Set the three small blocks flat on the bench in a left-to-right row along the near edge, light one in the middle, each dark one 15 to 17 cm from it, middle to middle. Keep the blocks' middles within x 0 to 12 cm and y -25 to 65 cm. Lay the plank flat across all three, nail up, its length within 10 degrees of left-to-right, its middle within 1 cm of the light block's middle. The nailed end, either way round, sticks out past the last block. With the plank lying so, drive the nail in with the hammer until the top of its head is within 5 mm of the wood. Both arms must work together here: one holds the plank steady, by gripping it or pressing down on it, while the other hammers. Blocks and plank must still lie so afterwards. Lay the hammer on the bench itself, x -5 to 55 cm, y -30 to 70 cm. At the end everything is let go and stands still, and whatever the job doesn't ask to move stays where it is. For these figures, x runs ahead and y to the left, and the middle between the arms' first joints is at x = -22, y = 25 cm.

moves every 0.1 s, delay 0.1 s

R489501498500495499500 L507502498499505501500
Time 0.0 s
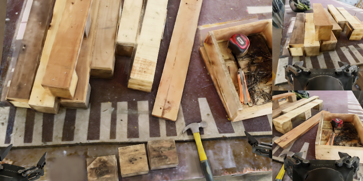C567 R590709316471557577594502534102e598669169 L424708298517558580598499480102e433659149

R478502495499490498500 L513503496498510502500
R461504491498483497500e534481503 L521506492496517504500
R451505489498479497500e543479509 L526508490496521505500e453472509
R444506486497476496500 L530508489495524506500e448471515
R442506486497474496500 L533510486494525506500
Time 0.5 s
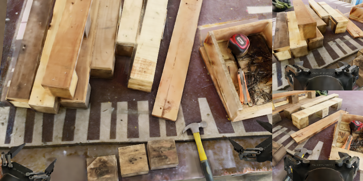C567 R573710312456560567583499556102e610664173 L434710295533563570589503455102e419652153

R440505486498474496500 L533509487495526506500
R442505487499474496500 L532510487495526505500
R441504486498474496500e549499557 L532509488494525506500
R442505488498474496500e548500570 L532509489495525506500e451481550
R441504487498474496500 L533508488495526506500e453478558
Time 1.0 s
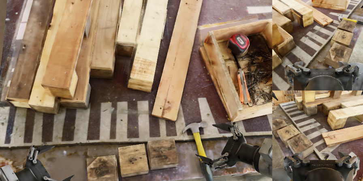C567 R544713304436566539549497587102e631663194 L451715289553574543559505419102e394643170

R443505487498474496500 L533509486494526506500
R444505488499474496500 L529508488495523505500
R445506489499475496500 L527508489495522505500
R447504490499476496500e484526583 L519506493497516504500
R449502492499478497500e485510587 L511504495498511503500
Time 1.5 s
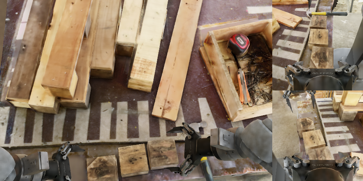C567 R515716295431572505506499600102e638671234 L467719283557581512521500402102e374630202

R463503495500484497500 L506503496498505501500
R477504498500489497500e498475566
R492504499500494497500
R499502502
hold
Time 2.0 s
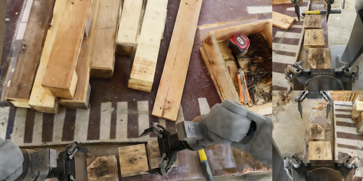C567 R501717292434574490485500599102e634667265 L469720282556582506514498401102e371623214

hold
hold
R497508500 L502507501
R494515499 L505515501
R491524498 L506525499
R490529497 L507531498
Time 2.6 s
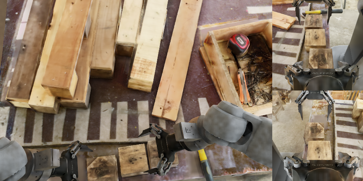C567 R500721293434574490484499599102e633669265 L471724283557582508514499401102e371618221

R490530496 L506532497499502501500
R490528496 L506530497
R492522497 L504522500
R495517497e497502503 L503517499
R497509499500501500460e500499503 L502509500500500500460
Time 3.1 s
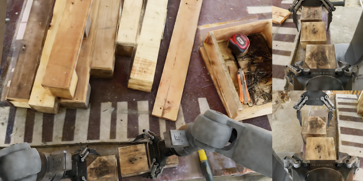C567 R495734291434574490484500599102e629674265 L474737283557582506512499401102e374610245

R500503499500501500460 L501503499500500500460
R500500500500500500460 L500500500500500500460
R500500500499500500460 L500500500500500500460
R500500500499500500460 L500500500500500500460
R500500500500500500460 L500500500500500500460
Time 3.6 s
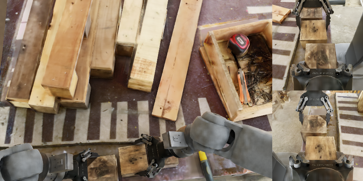C567 R495735291434574490485500599085e628674266 L475738283556582506513499401085e374611246

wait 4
R498492500 L498492500
R496484500 L496484500
R481485503500501501490 L485486504
R468490505501502501490 L474493506
R463495504500503501490 L464499509
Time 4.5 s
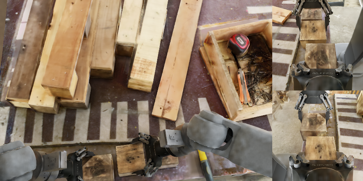C567 R490732291434574491487501599085e626674269 L470734283556582506512499401085e372612237

R469500504 L462500510500500500490
R479506504502500499490 L461501511
R485509502 L461501512
R494511501e494495511 L463501511
R497509500e498490512 L466500511501500500490
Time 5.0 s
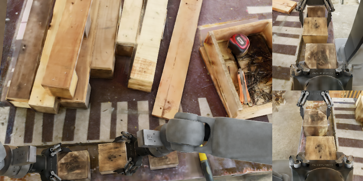C567 R478733292434574493490500599085e618669286 L451734286557582504511498401085e371619219

R500505501 L475503509
L484508507
L493510502
Re500487512 L497510500
Re500487512 L500506499
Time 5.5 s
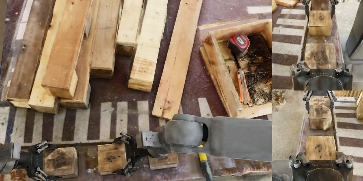C567 R478735292433574493490500599085e617666288 L442737288556582505511499401085e371621216

hold
hold
hold
hold
hold
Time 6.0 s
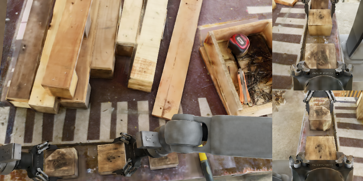C567 R478735292434574493489500599085e617664291 L442738288556582505511499401085e371619219

hold
hold
hold
hold
R500500500500501500517 L500499500500500500518
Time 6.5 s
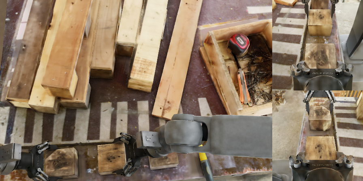C567 R478735292434574493489500599085e617663291 L442738288556582505511499401085e371619219

R500500500500501500517 L500499500500500500518
R501500500500500500515e500490508 L500499500500500500516
R501500500499500500506e499486511 L500500500500500500506
R505488502 L496488500
R508476501 L493476500
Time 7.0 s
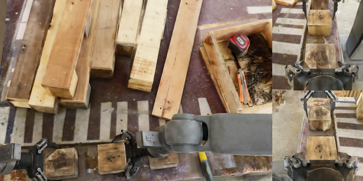C567 R478735292434574493490500599101e618660293 L441737288556582505511498401101e371620217

R514462503 L493462503
R518455504500502500500e520464503 L491454503501499499500
R534464509498511497500e529458494 L501459507494493492500
R549477512497519494500 L511469509487487486500
R560491512494524491500 L511481509483485485500
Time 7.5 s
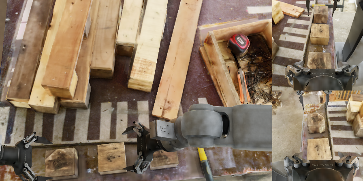C567 R490718296435576498501503600101e627647291 L441719289563577503517490402101e374632202

R561494513493526491500e531449478 L513487508483484484500
R558499514494527490460 L513490509482484484500
R553502513494527490460 L514490508482484484500e495477526
R547506509493527491460 L514490509482484485500
R544509510493528491474 L517491507482485484500
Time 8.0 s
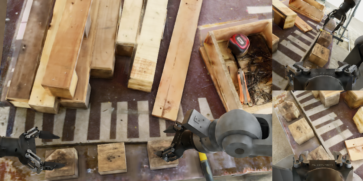C567 R518717303453587515547510588066e640630281 L450709294584554504534454418101e371623214

R540511508492528491485e502489499 L520491508482485484500
R538512508492528490494e498489506 L523491508481485484500
R539513509493528489500 L529489507481485484460
R537514508493528490500 L532489507482485484460
R536514507493527490500 L538486507482485483460
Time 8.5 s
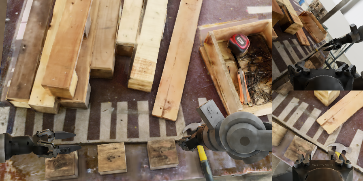C567 R537723308478595521585508553046e641628280 L463702300594528518533421449083e371614229

R535513507493526491500 L542485508482485483473
R527510505495519493500 L546484507483486483485
R521508504496514494500 L548484507483486482493
R512505500497508496500 L547484507483486483500
R507502500499503498500 L545485505483487484500
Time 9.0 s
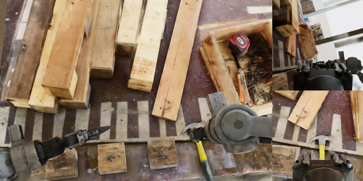C567 R549728311495598518598501522046e639629283 L484693308591507540514402484047e373615242

R505501497 L535487502488491488500
R505501497 L525491500492495491500
R505501497 L512496501496497496500e506502516
R505501497e499493502 L505498499e504498509
R504500498e499493502
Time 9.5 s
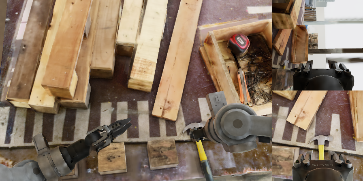C567 R550728311496598518598500520046e639629283 L496689311586500551499400500047e376619253

R502500499
hold
hold
R500510501
R500519503
R501528503
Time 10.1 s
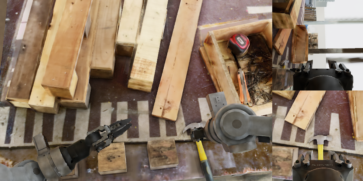C567 R550730312496598518598500520046e639628284 L496689310586500551499400500047e376619254

R501532503499501500500
R501528502
R502522502
R501512501500501499460
R501505500500501499460
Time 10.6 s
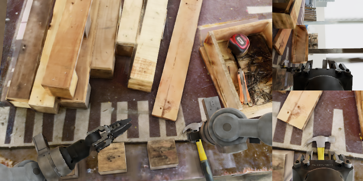C567 R550742313497598517598500519041e636633287 L496689310586500551499400500047e376619254

R500501500500500500465e501504498
R500501500500500500481e502504497
R500501500500500501481
R500501500500500500481
hold
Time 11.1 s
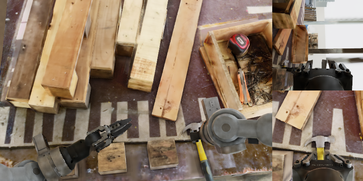C567 R550743313497598517598500519020e636634287 L496689310586500551499400500047e376619254

hold
hold
hold
R499490500
R497479500
R493461502500499501490
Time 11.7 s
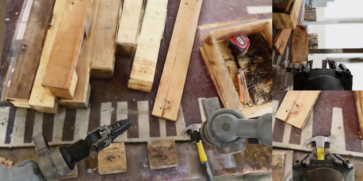C567 R550741312498599516598499519020e636633286 L496689310586500551499400500047e376619254

R491450505
R486444507501499506490
R480443507499499511490e514484482
R477453510497498517490
R473464512496498522490
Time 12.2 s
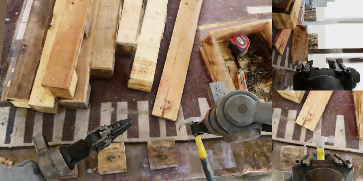C567 R543718311486598511597511521020e640626282 L496689310586500551499400500047e376619254

R477476511495499523490
R477481512494499523490
R478485510493498523490
R477486511493498523490
R478486510493499523490
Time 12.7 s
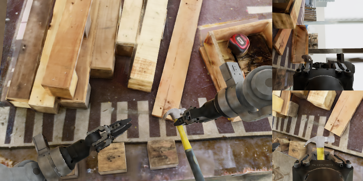C567 R528707314446584497581554522020e646625273 L496689310586500551499400500047e376619254

R478486510493498523490
R479487509493497522490
R480488509493497521490
R478488509493498522490
R476487508493498523490
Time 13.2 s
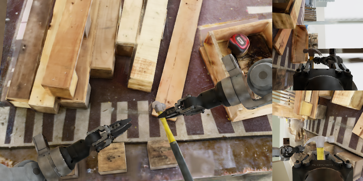C567 R514698316416552483550585515020e641618281 L496689310586500551499400500047e376619254

R475488507492497523490
R474486509493497523490e474518534
R477488509494498521490e472515533
R480492506494498518490
R486496504495498512490
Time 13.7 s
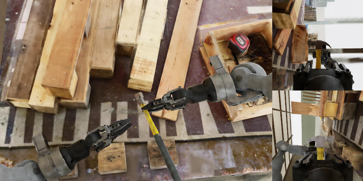C567 R502691319404512474511599504020e631626294 L496689310586500551499400500047e376619254

R489495504497499509490
R494494504499500505490e488498511
R497497502e492493508
R499497501
R499495502
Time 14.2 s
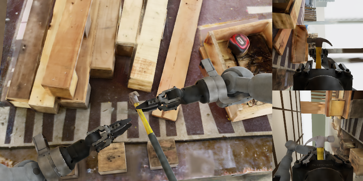C567 R498691319404501472501600499020e624630300 L496689310586500551499400500047e376619254

R499495502
R499497501
R499498501
R500498501
hold
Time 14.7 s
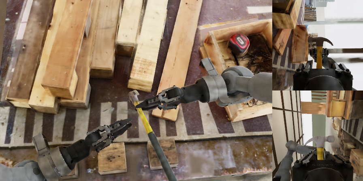C567 R498690320404501473501600499020e624630300 L496689310586500551499400500047e377619254

hold
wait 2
L507500504
L515500509
L522500511
L524501513
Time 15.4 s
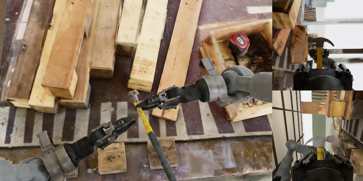C567 R498690320404501473501600499020e624630300 L500689313586499552499400500047e378619258

L520501511e514502525
L515501509e511500520
L507501504500500501460
L502501502500500501460
L500501500500500500465
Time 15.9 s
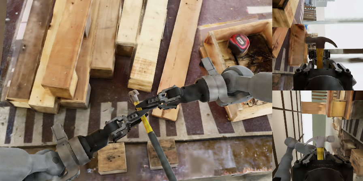C567 R498690320404500473501600499020e624630300 L508689317586500551500400501027e383621267

L500499500500500500483
L500500500500500500483
L500500500500500500483
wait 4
R500501500500500500521
R500500499500500500521
R500500500500500500518e493489508
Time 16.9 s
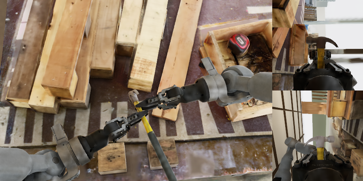C567 R498689320404500473500600499028e624629300 L507689317586500551500400501018e383621267

R500500500500500500505e490486510
R511502501
R524501506
R539502515501502497540
R547501521502504495540e513476489
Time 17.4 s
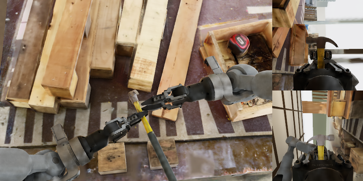C567 R504689321404501472501600499044e625625300 L507689317586500551500400501018e383621266

R540497532506510487540e518460483 L490497500501499500490
R530497536508514478527 L479496500501497500490
R522488536509515478515 L466495499500494500490
R519488533509514478506 L460494497499494499490
R518490533510515478500e508456476 L455493497499493499490
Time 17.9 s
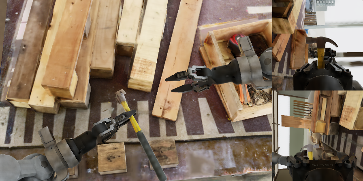C567 R520690338406534493533594508094e634608289 L497688317583500556500400500018e378618256

R518488534510515478500e503458480 L454494497500493500490
R519492533509515477500 L454494497500492500490
R518492535509515478500 L454494498500492499490
R517499535509514477500 L454493498500492499490
R517503538509514477500 L453494499500492500490
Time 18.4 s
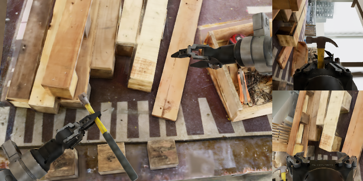C567 R531688358431568526571570508095e635592282 L473685315575500566499400501018e372618224

R516510540509515477500e481490520 L452493497500490499490
R517515542509515476500e478500528 L452491495501489500490
R513522543508515478500 L454493487500488500490
R513526547508515477500 L456492483500486500490
R515532549508514476500e451519550 L461492476500485500490
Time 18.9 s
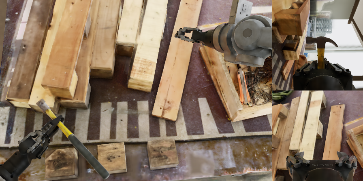C567 R539694380475581552594533494095e622588294 L449682311561500579499400500018e382627181

R515534551509514476500e451536549 L465491471500485499490
R512542542507513482500 L469492470500484499490e547494444
R507545534506510485500 L472492472500485500490e551497447
R509546522504506490500e473545522 L481493479501489499490
R506547510502502495500e491549512 L487494486501492499490
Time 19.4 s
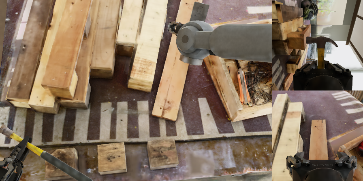C567 R544712401514575564597502476095e598602314 L431679296537500593499400500018e403623155

R506540502 L494497493500496499490e521504485
R504528502 L499498497e516508489
R501511504 L501497501
R502503503e499505501 L502498501
R502499503e500502500 L502499500
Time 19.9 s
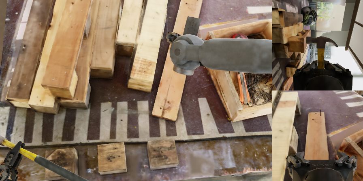C567 R545727402517575564597500474095e596616317 L429678294532500595498400500018e411624149

R502500501 L502499500
R502499502
R502499502
R501498502
hold
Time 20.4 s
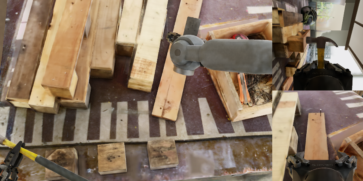C567 R546727402517575564597500474095e596617317 L429678294532499595498400500018e411624149

hold
hold
hold
R498507500
R496514499
R494524497
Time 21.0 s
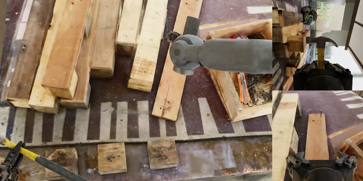C567 R545728403517574565597501474095e595618317 L429678294533499595498400500018e411624149

R494529497
R495529498e493526501
R497526499e495526500
R498521499
R498515500
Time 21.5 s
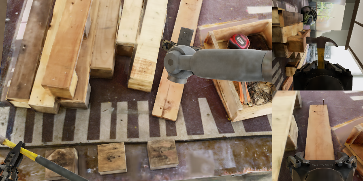C567 R543740402517574565597500475095e592627318 L429678294532499595498400500018e411624149

R498507500500500500460
R499503500500500500460
R500501500500500500460
R500501500500500500460
R500501500500500500460
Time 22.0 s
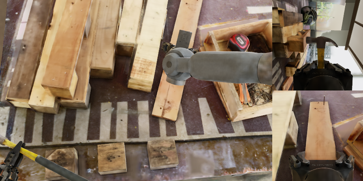C567 R542743402517574565597500475087e591629318 L429678294533499595498400500018e411624149

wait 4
R502492498 L501500499
R504483496500499500490
R505472493500497500490 L502500499
R507465493501496500490 L502500499e508504495
R505462487501495500490 L502500498e509504494
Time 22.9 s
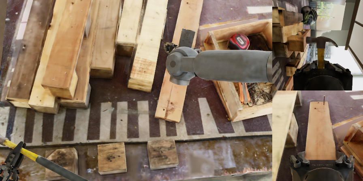C567 R543737399515575564597500477087e595624317 L430678293533500595498400500018e411624149

R503461480501495500490e530480487 L501499499500500501490
R499460470501493500490e535481483 L502499499
R495460463500491501490 L502499499
R491463454500487501490
R492466449501485501490 L501500499
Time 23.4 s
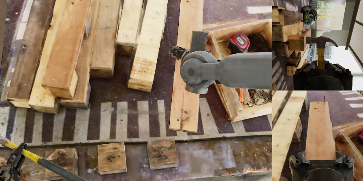C567 R544720385507575566599499490087e611614310 L430678293533500594499400500018e414625147

R492475442500482501490e542491467 L501500498499500501490e508501495
R490480441500479501490e543498464 L502500498e508501495
R487486443500479501490 L502498500
R486489446500479501490 L502499500
R485493448500478501490 L501500499
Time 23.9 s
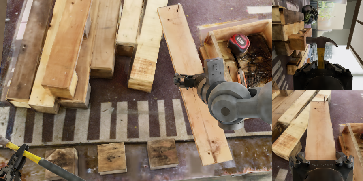C567 R540710357484575564597500524087e629609295 L431678292533501594500400501018e416625146

R485495450501479500490e528508466 L501500499
R483498452500479500490e524511468 L501499499
R481499452499479502490 L501499499500499500490
R480500454500479501490 L501499499
R479501456500480500490 L502500499
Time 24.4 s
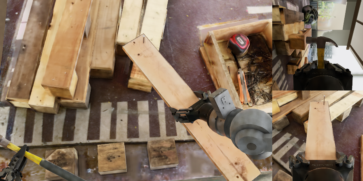C567 R531710332460575553580500560087e641611281 L432678291533501595500400502018e417624146

R475501457500479501490 L502500499
R473502459500479501490e503507496 L502500498499500501490
R471504462500479500490e497508506 L501500498e507500496
R466504463500479501490 L501500499e507502496
R460504467501478501490 L501499500
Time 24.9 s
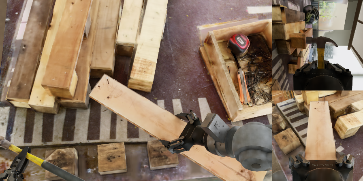C567 R519713311443575534551500586087e640613282 L433678291532503595500400503018e418624145

R456505469501478501490 L502499500
R450506475500478501490 L502500499
R445508478500478501490e457516546 L502500499
R443508486501480501490e455521542 L501500499
R443507490501482501490 L501500498499499501490
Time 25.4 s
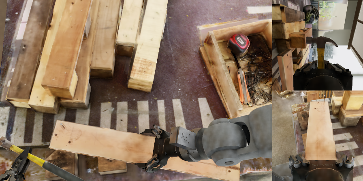C567 R495717296434575509514501599087e623615301 L434678290533503594500400503018e419624144

R450505495501485501490 L501500498
R458504498501487501490 L502499499
R470503499501491500490e473510514 L501499499
R477501501501494500490e482509509 L501500499
R487499500
